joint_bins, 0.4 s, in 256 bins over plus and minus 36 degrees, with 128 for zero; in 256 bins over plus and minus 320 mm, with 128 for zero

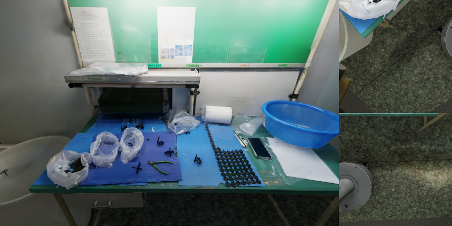R joints 77 11 -19 -108 122 118 54, 372 -525 432, 19 -1 -98, 0 -100 1, 84. L joints -3 54 -79 -116 -117 147 -62, 441 449 365, 20 -2 -98, -66 -75 -12, 84. Base. Head 0 28. Camera 110 1 600, 88 0 -48, 0 -100 0

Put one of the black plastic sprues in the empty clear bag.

128 128 128 128 128 128 128 254 128 128 128 128 128 128 128 254 135 125 131 128 128
